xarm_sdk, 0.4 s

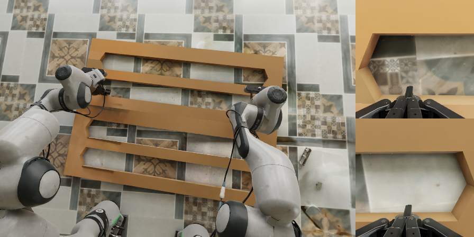R 699 -379 28, 0 -2 -100, 7 -100 2, 0. L 635 432 24, 2 0 -100, 8 -100 0, 0. Camera 477 -104 1003, 11 9 -99, 22 -97 -6
right.set_servo_cartesian([698.8, -378.9, 27.9, 179.1, 0.1, 4.1])
right.set_gripper_position(1)
left.set_servo_cartesian([634.9, 431.7, 24.1, 179.9, -1.3, 4.5])
left.set_gripper_position(0)

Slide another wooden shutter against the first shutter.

right.set_servo_cartesian([707.6, -381.2, 23.1, 180.2, 1.5, 4.0])
right.set_gripper_position(4)
left.set_servo_cartesian([640.7, 427.7, 25.2, 180.0, 0.2, 3.5])
left.set_gripper_position(3)
